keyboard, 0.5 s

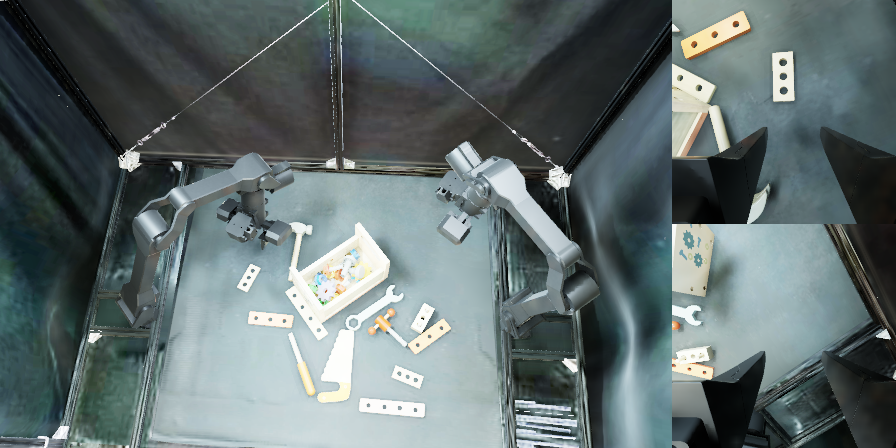R 260 1181 506, -8 99 12, 62 -5 78, 53. L -242 1306 491, -10 91 -40, -88 11 46, 48. Camera 1373, -3 92 38, 100 3 0

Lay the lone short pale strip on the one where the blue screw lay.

L> a11 f17 s50 k5 j6
